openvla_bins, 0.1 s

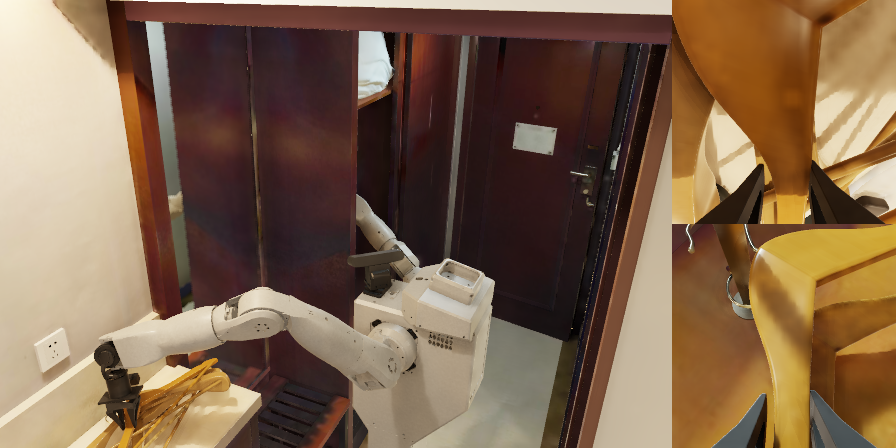R -46 -265 2730, -44 -65 62, 30 55 78, 26. L -557 539 1535, 17 97 19, 98 -18 3, 28. Base. Head -43 18. Camera 1196, 0 -91 -40

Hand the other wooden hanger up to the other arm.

128 131 132 127 127 129 0 132 124 125 128 129 126 0 128 128 128 128 128
